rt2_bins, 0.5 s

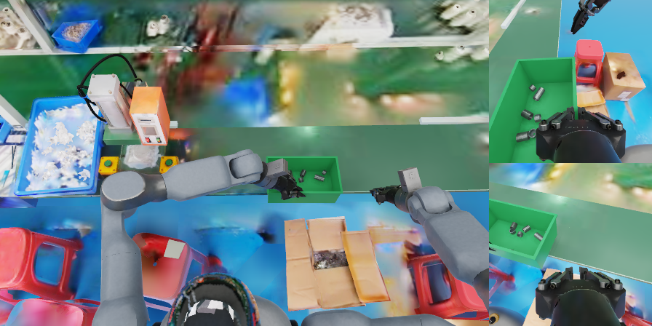R 455 -474 160, 48 14 -87, 27 -96 -1, 13. L 462 -248 114, -2 -67 -74, -100 2 2, 7. Camera 23 -49 1257, 44 1 -90, -1 -100 -1

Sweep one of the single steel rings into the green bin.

0 128 128 129 128 128 128 221 186 135 109 128 127 128 255
